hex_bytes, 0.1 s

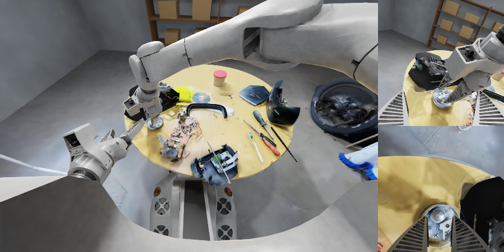R -192 513 468, -21 95 23, -61 -31 73, 42. L -230 397 328, 1 38 93, 94 -33 12, 119. Base. Head 0 50. Camera 572, 0 77 64, 100 0 0

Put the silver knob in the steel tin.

80D81A7368008008007FD80080080080080080001B800800800800800
